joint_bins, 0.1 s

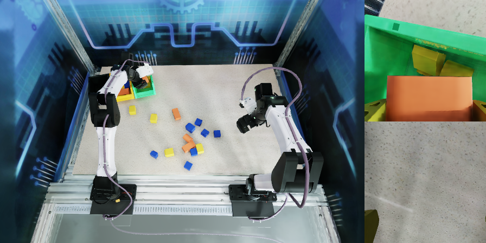R joints -1 78 64 -61 1 -29, 279 -311 150, 24 -1 -97, 46 -88 12, 88. L joints -4 143 125 -38 10 58, 614 235 75, 54 -20 -82, -79 -47 -40, 60. Camera -159 -27 943, 49 3 -87, 1 -100 -3

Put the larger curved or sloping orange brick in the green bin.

128 128 128 128 128 128 242 128 131 130 128 128 129 125
